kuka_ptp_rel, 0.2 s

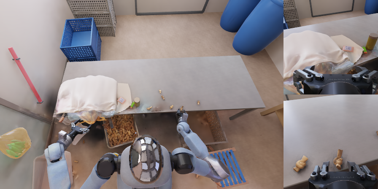R joints -82 38 24 120 71 -19 49, 453 -398 11, 75 -25 -62, -31 -95 1, 47. L joints 128 -51 -110 -123 -52 35 51, 307 445 242, 76 -32 -56, -40 -92 -1, 103. Camera 9 14 1273, 45 -2 -89, -4 -100 0

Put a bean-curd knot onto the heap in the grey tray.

R: PTP_REL {A1 0.76, A2 0.18, A3 -0.66, A4 -0.99, A5 -0.33, A6 0.14, A7 -0.52}
R: GRIP(45.9)
